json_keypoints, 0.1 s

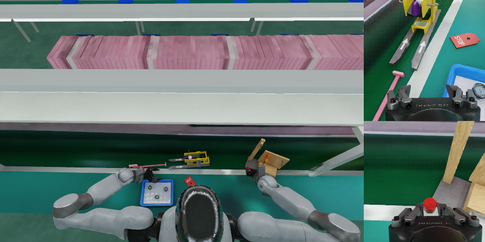R 411 -401 88, 61 3 -80, 5 -100 1, 25. L 373 222 54, 32 -62 -72, -91 -40 -6, 68. Camera -81 37 1383, 57 3 -82, 2 -100 -2
{"right": {"points": [338.7, -404.4, 183.0, 410.3, -378.8, 87.5, 412.5, -423.9, 87.7]}, "left": {"points": [334.8, 296.9, 139.9, 332.4, 204.6, 51.5, 413.2, 240.1, 56.4]}}

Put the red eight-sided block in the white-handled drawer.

{"right": {"points": [328.9, -420.5, 184.3, 402.4, -404.5, 88.9, 400.7, -442.7, 88.8]}, "left": {"points": [322.9, 268.9, 132.0, 322.5, 169.7, 49.2, 408.7, 211.6, 54.1]}}
